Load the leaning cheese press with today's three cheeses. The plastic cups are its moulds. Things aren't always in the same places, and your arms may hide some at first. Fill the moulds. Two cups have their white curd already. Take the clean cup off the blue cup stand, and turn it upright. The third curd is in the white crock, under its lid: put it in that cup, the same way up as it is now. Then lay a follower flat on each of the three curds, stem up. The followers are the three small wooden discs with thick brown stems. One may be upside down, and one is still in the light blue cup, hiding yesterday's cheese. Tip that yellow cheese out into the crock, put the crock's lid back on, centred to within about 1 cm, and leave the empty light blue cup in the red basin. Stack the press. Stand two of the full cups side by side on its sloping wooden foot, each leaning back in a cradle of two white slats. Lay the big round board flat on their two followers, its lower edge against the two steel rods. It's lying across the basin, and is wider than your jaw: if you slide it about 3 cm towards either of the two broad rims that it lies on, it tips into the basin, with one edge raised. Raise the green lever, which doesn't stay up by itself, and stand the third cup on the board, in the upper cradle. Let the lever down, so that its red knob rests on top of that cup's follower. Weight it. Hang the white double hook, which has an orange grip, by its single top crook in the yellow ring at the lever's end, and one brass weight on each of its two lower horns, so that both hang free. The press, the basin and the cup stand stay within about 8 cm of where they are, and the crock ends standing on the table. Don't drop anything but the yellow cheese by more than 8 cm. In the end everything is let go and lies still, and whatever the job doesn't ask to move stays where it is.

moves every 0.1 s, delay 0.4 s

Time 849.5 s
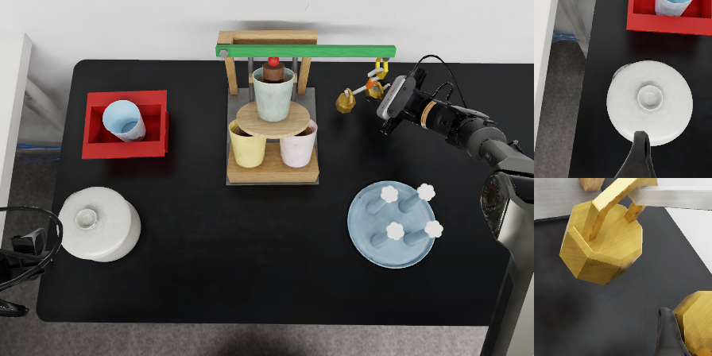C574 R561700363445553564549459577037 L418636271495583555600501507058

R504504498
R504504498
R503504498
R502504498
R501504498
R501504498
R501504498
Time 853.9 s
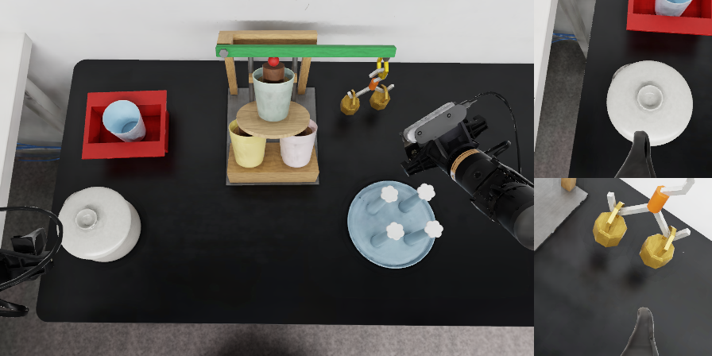C574 R571667324486567572585471544058 L418636271495583555600501507058

R502481474498510503500
R503480471497510504500
R504477465496511504500
R507473459494514506500
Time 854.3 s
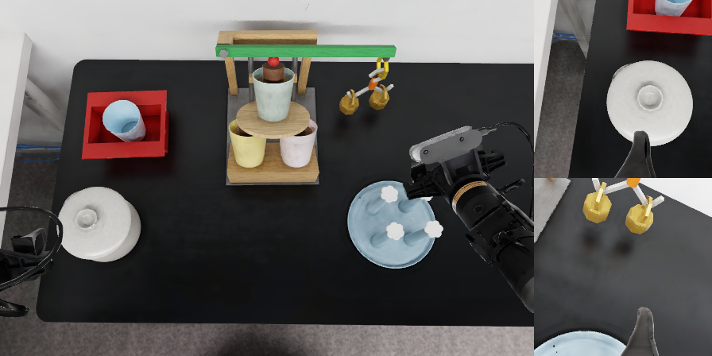C574 R572658309500570572592472527058 L418636271495583555600501507058

R510469454492515508500
R512464453491516511500
R512460455492515514500
R510466464495511512500
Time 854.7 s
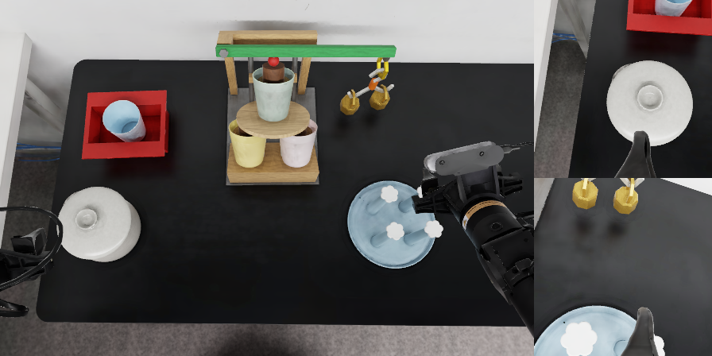C574 R574652299507573568596477515058 L418636271495583555600501507058

R506476474498507509500
R503483482500504506500
R502485488501503504500
R501485491502502503500
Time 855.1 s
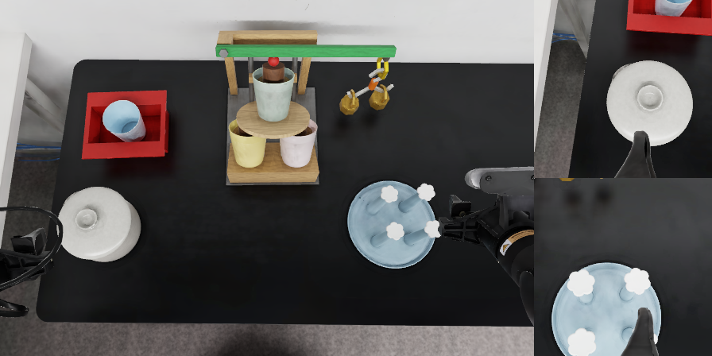C574 R579643283510581557599489498058 L418636271495583555600501507058

R501486494502501502500
R501487495503501502500
R501487495503501502500
R501487495503501502500
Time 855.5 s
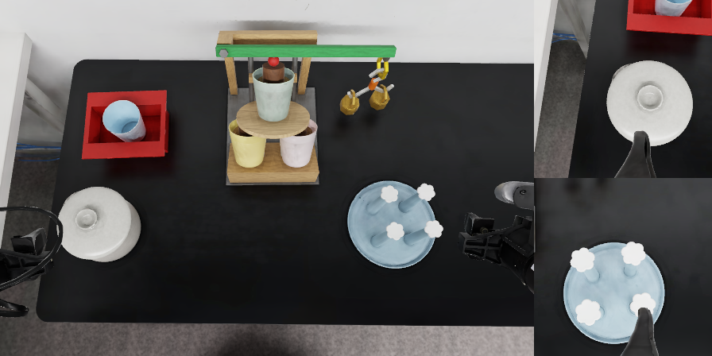C574 R581640276508584553600497491058 L418636271495583555600501507058

R501487496
R500488499
R499490501503499500500
R499490502503499500500
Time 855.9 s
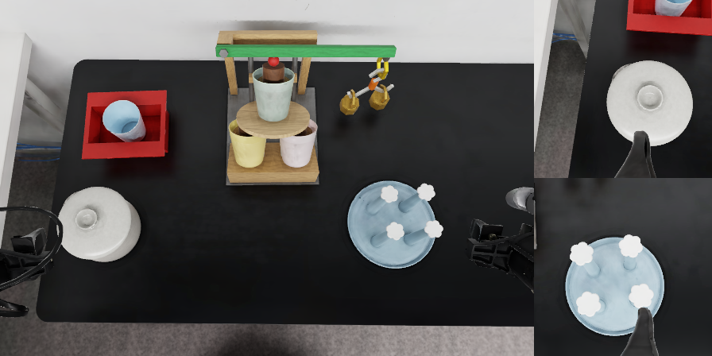C574 R582638274507585553599499489058 L418636271495583555600501507058

R499491502503499500500
R499491503503499500500
R499491503504499499500
R499491503504499499500
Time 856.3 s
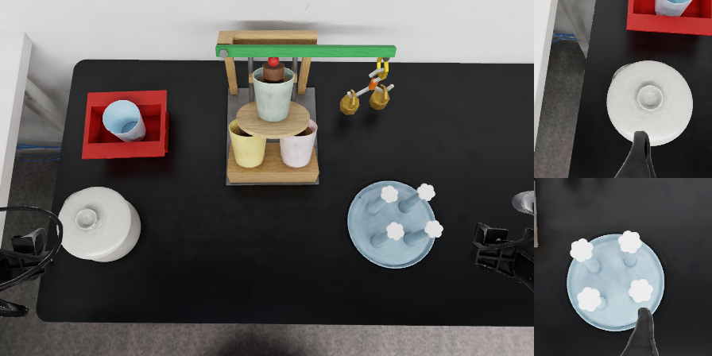C574 R582638272506585552599500488058 L418636271495583555600501507058

R499491503504499499500
R499491503503499500500
R499491503503500500500
R499491503503499500500
R499492503504499499500
R499492503504499499500
R499492503503499499500
R499492503503500500500
R499492503503500500500
R499492503503499500500
R499492503503499499500
R499492503503499499500
R499492503503499499500
R499492503503499500500
R499492503503499500500
R499492503503500500500
R499492503503499499500
R499492503503499499500
R499492503503499499500
R500492503503500499500
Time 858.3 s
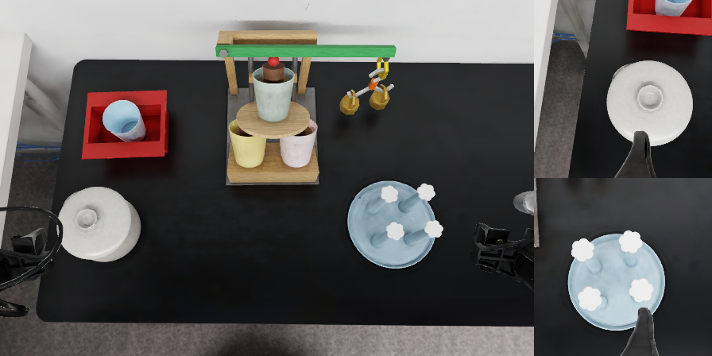C574 R582637272506585552599500488058 L418636271495583555600501507058

R500492503503500499500
R500492503503499499500
R499492503503499499500
R499492503503499499500
R499492503503499500500
R499492503503499499500
R499492503503499499500
R499492503503499499500
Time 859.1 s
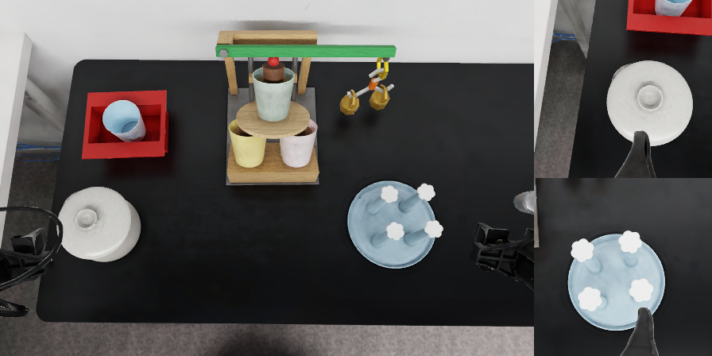C574 R582637272506585552599501488058 L418636271495583555600501507058

done
